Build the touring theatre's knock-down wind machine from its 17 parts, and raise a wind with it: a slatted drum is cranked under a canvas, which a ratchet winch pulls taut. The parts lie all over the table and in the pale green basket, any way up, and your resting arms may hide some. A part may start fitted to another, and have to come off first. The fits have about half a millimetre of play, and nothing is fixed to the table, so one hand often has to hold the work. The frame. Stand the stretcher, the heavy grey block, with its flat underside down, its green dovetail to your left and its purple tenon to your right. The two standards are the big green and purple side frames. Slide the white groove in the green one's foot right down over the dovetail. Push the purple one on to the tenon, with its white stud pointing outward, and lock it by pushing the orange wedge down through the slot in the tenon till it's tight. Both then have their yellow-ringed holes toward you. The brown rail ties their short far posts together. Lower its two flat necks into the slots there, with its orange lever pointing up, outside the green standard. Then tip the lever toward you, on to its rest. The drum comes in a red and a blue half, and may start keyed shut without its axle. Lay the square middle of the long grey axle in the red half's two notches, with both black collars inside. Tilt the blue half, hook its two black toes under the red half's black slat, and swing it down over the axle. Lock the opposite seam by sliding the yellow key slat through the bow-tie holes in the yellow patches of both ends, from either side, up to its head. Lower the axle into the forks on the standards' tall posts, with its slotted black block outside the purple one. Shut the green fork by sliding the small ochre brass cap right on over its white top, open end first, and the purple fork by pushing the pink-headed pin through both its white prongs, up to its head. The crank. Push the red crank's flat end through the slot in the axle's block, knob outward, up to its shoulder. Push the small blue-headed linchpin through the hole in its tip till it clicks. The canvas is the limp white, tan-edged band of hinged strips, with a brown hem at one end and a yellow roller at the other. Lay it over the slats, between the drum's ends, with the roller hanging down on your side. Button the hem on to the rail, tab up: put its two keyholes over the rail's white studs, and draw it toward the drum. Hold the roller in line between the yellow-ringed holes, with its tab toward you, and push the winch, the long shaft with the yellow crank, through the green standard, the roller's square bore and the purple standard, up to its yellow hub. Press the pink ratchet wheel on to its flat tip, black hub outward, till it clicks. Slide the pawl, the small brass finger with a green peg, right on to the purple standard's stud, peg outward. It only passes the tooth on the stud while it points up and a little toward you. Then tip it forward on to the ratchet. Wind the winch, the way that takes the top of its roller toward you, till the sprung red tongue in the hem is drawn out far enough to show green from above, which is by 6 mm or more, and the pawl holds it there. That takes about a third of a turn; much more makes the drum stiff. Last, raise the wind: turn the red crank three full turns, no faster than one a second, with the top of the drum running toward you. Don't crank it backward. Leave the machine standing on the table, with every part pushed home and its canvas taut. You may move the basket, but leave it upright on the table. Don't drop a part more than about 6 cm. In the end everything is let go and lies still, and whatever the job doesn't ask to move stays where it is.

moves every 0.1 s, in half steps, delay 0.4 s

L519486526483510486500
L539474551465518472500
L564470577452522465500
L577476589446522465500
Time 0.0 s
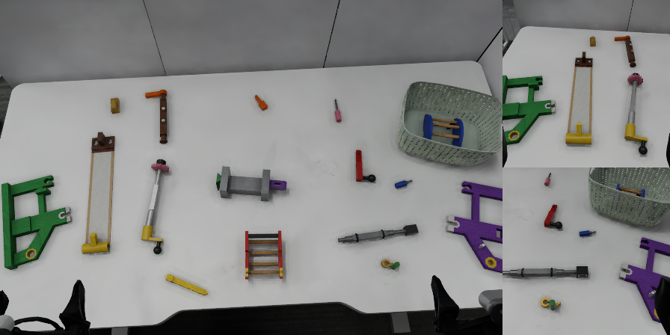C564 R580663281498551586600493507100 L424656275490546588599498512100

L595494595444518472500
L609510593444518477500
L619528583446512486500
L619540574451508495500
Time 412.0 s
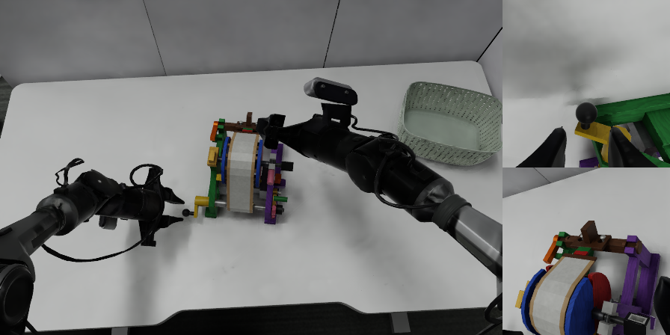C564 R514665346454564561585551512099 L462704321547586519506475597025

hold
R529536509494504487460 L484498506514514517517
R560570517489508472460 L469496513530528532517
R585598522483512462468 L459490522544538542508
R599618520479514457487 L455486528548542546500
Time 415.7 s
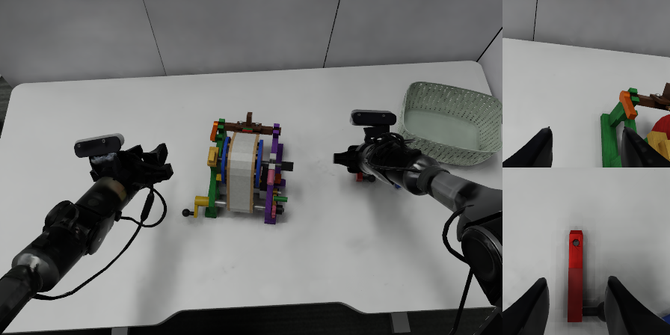C564 R560709352509589544599494490035 L454671340525551582595471489042

R497514524
R497512521
R496508520
R496504517
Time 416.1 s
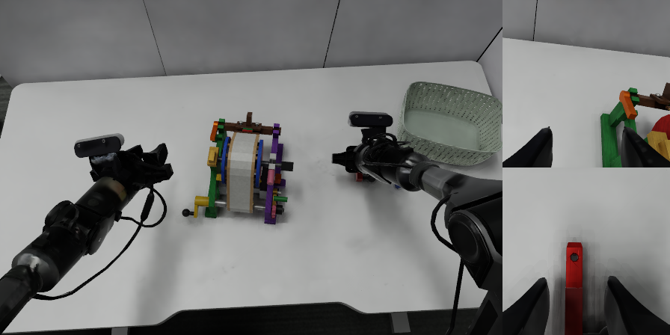C564 R561716355509589544599495489035 L454671340525551582595471489042

R496504517
R496506517
R496504517
R496498514
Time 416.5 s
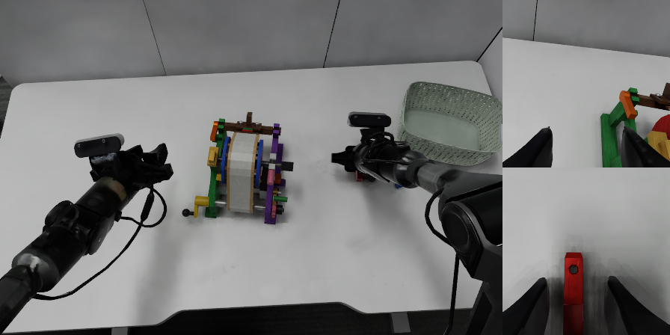C564 R561718357509589544599495489035 L454671340525551582595471489042

R495496510
R497496508
R497496508
R495496507
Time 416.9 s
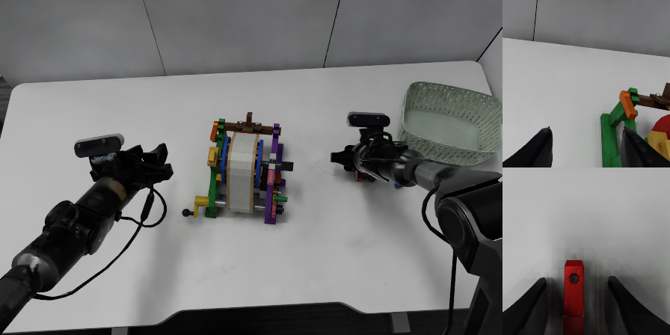C564 R561720358509589545599495489034 L454671340525551582595471489042

R497496505
R498496504503500500466
R498496504503500500466
R498498501501500502482
R499498498500500500490
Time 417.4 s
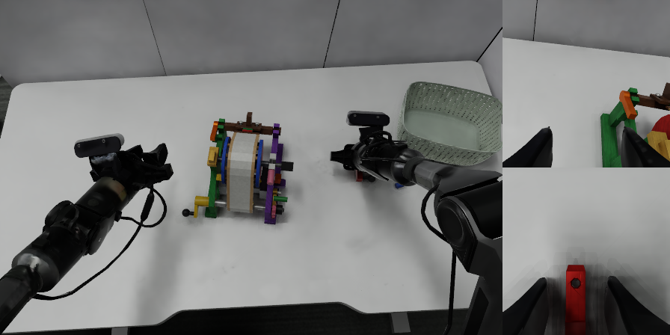C564 R561720359509589545599496489034 L454671340525551582595471489042

R499498498500500500490
R500500500500500500490
hold
hold
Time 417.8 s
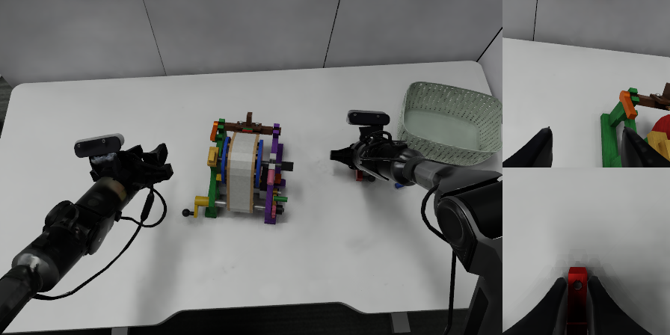C564 R560720359508588546599496489012 L454671340525551582595471489042

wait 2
R497472497 L516472497518514511500
R495444494500502503490 L530444495535528523500
R474420472497510515490 L545422488550540531500
R451408452495518531490 L552414481554544532500
R426408429491520545490 L560416469556546534500
R413414414489522552490 L564420461556546534500
R409420404484518556490 L566424451557546533500
R407422401483516557490 L565428444556544531500
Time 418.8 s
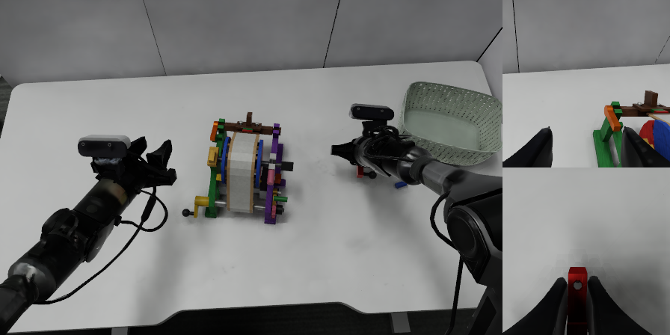C564 R558711358506589546599501485012 L458663339532539586595485471042

R407420401483510557490 L566432433556546528500
R407418401483508557490 L567436424556546528500
R410414401484502558490 L568444413555546527500
R412412401484500558490 L567450406555546527500
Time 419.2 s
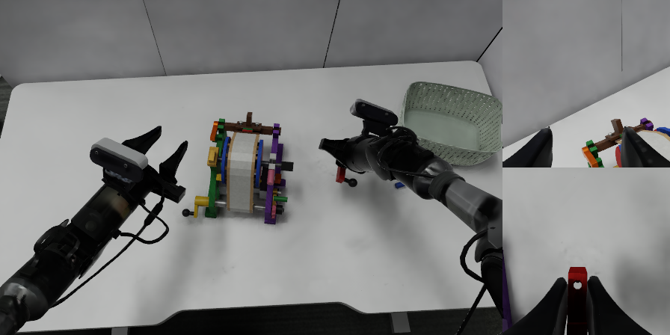C564 R544695346485589543592529472012 L468649334549519585584515448042

R417408400484496558490 L560458398556548526500
R422404401484496558490 L556466391556548526500
R428398401486492560490 L553474381556550523500
R432394400487490559490 L549482376555550521500
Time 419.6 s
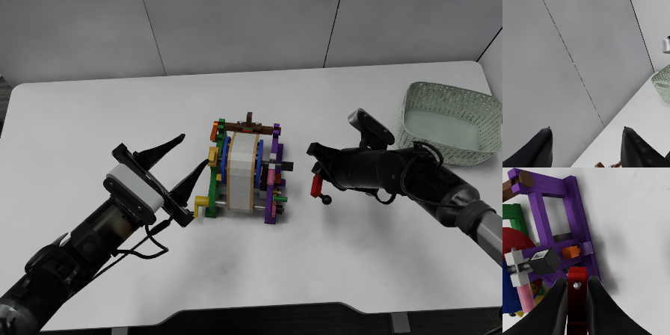C564 R529680332459583538576554464012 L479638322569503573564545438042

R442390399488488560490 L540492371554550520500
R448388400488488560490 L534498368552550521500
R458384399488486560490 L522502410536534514500
R466380400488486560490 L511504454518518508500
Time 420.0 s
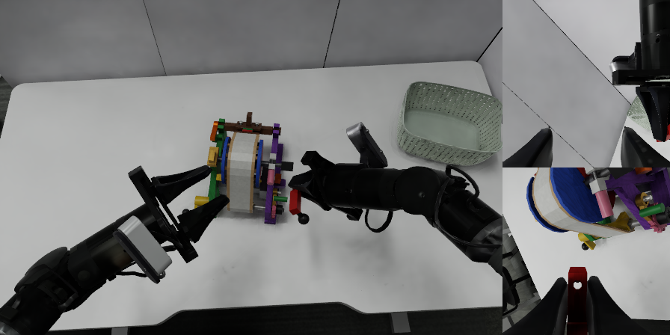C564 R516662317433566533554574460012 L489632304586493550539572443042

R481420429493488541490 L502506487504504505500
R489460459495492522490 L500504497
R494492481498494507490 L500504500
R497502487 L500506503
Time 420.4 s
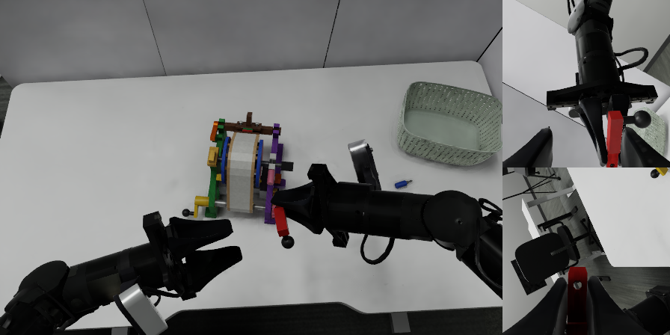C564 R507640301411538526525587458012 L495630285597492524518589458042

R498502489 L500506503
R498502489 L500504503
R498500491
R499500493
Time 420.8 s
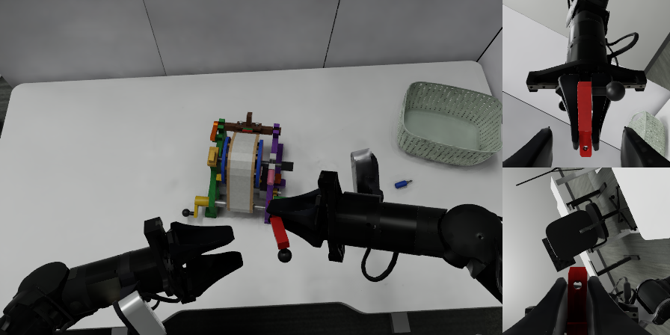C564 R506635297408530524518589457012 L495630284597492524518589459042

hold
hold
hold
hold
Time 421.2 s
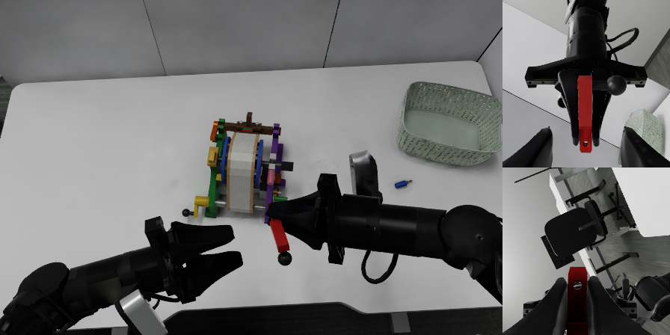C564 R506635296407530523518589457012 L495630285597493525517589458042

L522498505499500498484
L540494510499500498484
L537492513502498499493
L534490521
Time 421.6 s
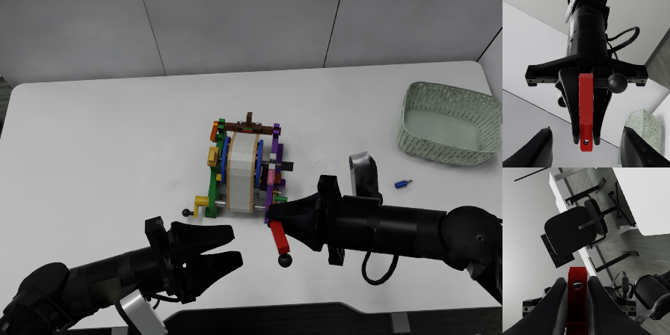C564 R506635295407530522518589457012 L495630285597493525517589458042

L534492521
L531492518
L528492518
L524494516
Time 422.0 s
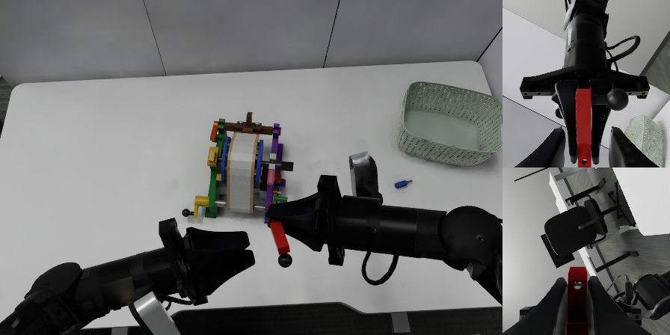C564 R506635295407530522518589457012 L499630284597492523517589458027

L522494513
L518494511
L516494513
L519494513
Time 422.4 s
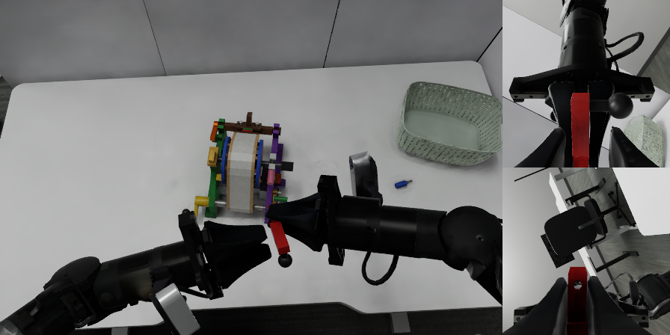C564 R506635295407530522518589457012 L504630286597493524517589457027

L516494513
L511494509
L507494508
L504496507
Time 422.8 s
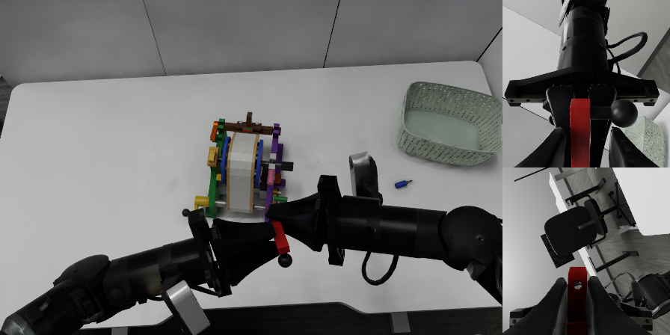C564 R506635295407530522518589457012 L507630287597493524517589457027

L504494507
L504496507
L502496506
L501498504499500498474
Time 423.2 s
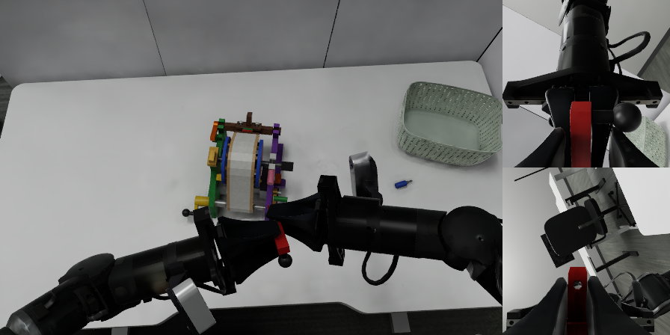C564 R506635295407530522518589457012 L508630287597494524517589457027

L501496502499500498474
L500498500499500498489
L500498500499500498490
L500498500499500498490
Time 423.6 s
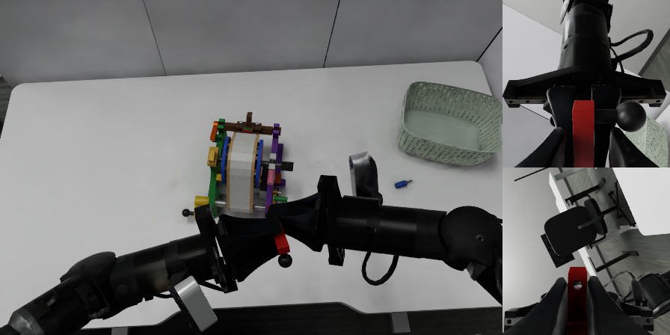C564 R506635295407530522518589457012 L509629288597493525517589458019

hold
L497498500
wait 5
R500498503500500500514
R498498501500500500512
R500498500500500500508
hold
hold
hold
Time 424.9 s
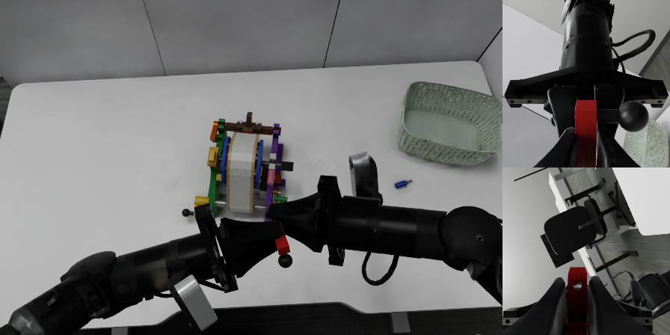C564 R506635295407530522518589457022 L509629288597492525518588456012

R523492496
R547486491
R564482485
R568486481
R559512529512502487540
R548536577524504476540
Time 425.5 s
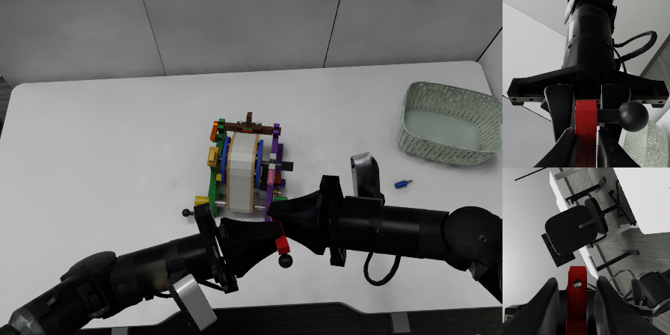C564 R507634295407529522517589457022 L509629288597492524518588456012

R547550610535506470540 L507496552501484507490
R552556624536506469540 L515490603500468516490
R562560621534502468530 L516486644497456521490
R568562613534500468513 L510490662493450522490
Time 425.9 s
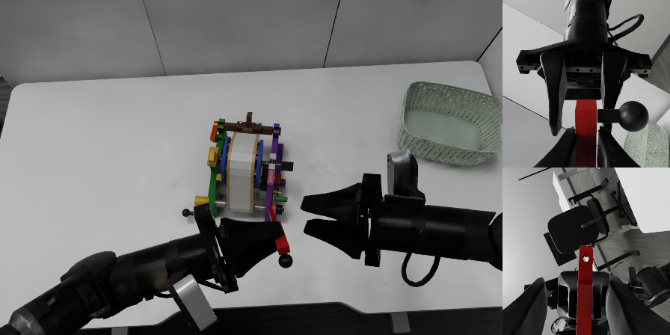C564 R518631296407529524518590460047 L509629288597492524518588457012

R576564604531498468500 L500494666489448520490
R580566600531498468500 L493496664487448519490
R588568593529496470500 L484500662486446520490
R593570586528496471500 L477504660483446523490
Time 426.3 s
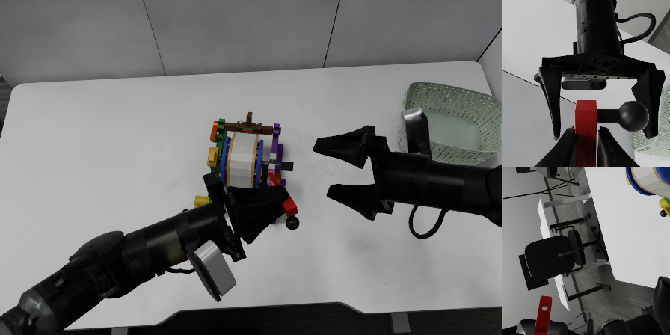C564 R526639316414538534531592476098 L511627303592500539517590461012

R599572576526494472500 L464512658477444522490
R602574570525492471500 L454516653476442521490
R571552542517494480500 L465516604480460514490
R536528517508494488500 L468528588474464512490
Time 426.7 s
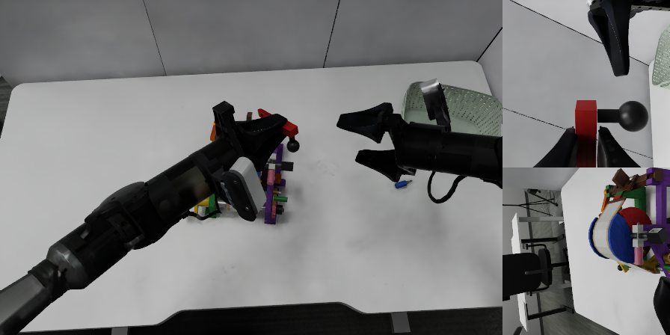C564 R542651335421546541547588492099 L510626332573515566518590460012

R513512502503496495500 L469534590466460506490
R504508499 L483548581458456494490
R502508499 L498560562453456479490
R502508499 L518570540450454466490
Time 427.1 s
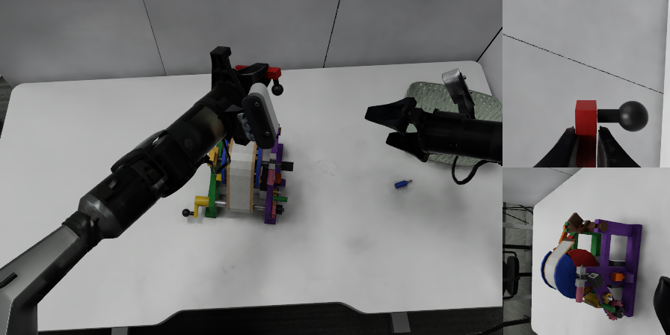C564 R554659343426550545556583501099 L504628351553528580519588456012

R502508499 L531572526450454461490
R502506499 L539574511452454457490
L541576504452454457490
L540578500454452458490
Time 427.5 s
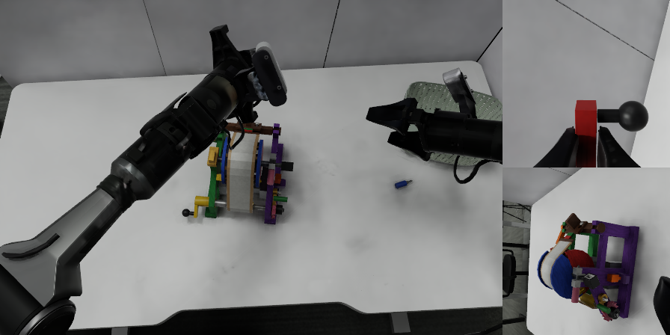C564 R554660343426550545557582503099 L502636364534545582534576444012

L540580495455450460490
L541582486456448461490
L540584482456446464490
L540586476457442466490
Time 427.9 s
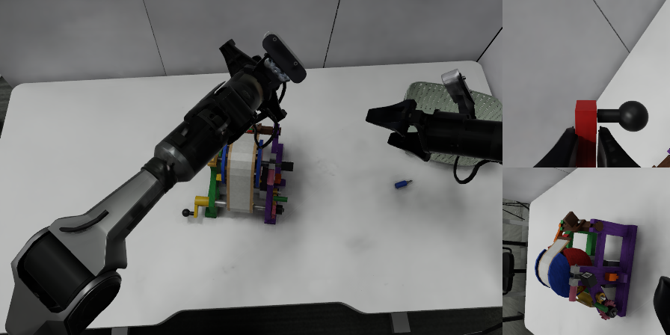C564 R554660343426550544557582503099 L507651367523562575567546442012

L538588470459442467490
L534584463462444472490
L530580458466448476490
L520560456477464485490
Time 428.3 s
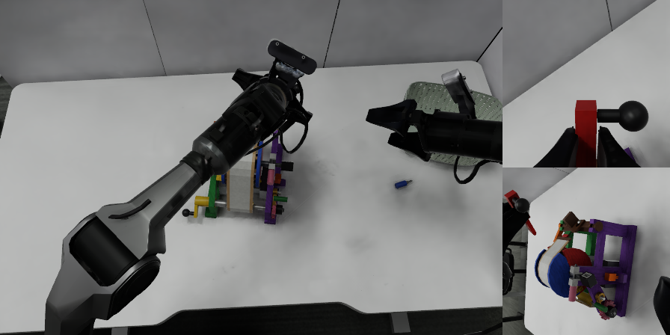C564 R555660343426550544557582503099 L512663365516573566587521455012

L513542454488480492490
L507522468496492495490
L507504484
L506488498
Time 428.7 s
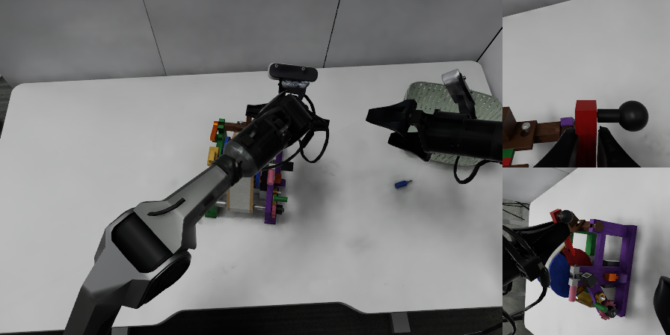C564 R555660343426550544557582503099 L517679358508584553599501484012

L504484502
L504486502
L504488502
L504492502
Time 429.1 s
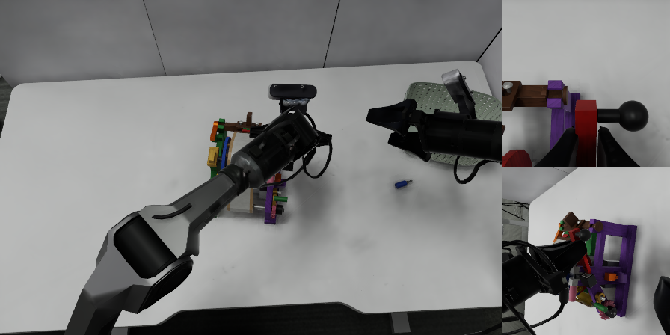C564 R555660343426550544557582503099 L517684354506586550599500488012

L503494500
L503496500
hold
hold
